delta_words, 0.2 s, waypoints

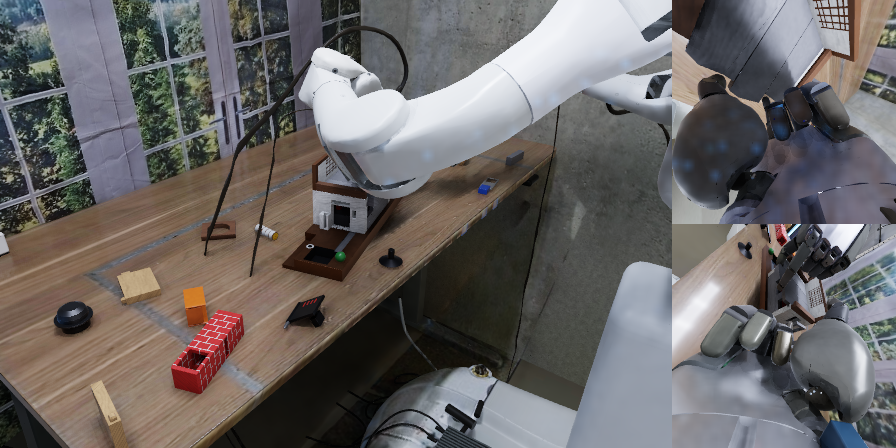R 178 399 1111, -71 -8 -70, 16 -99 -5, 67, tips -78 -122 231, -77 -202 231, -38 -144 129, -10 -143 128, 2 -156 117. L 107 445 995, -26 96 9, 38 2 92, 63, tips -73 127 224, -72 203 225, -30 148 125, -9 148 127, 6 160 114. Camera 550, 0 48 88, 100 0 0

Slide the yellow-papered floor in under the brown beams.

R right 6 down 2 away 11 tipaway 2 tipright 1 open 2t500500500i500500500m500500500 L right 1 up 1 near 2 tipaway 0 open 2
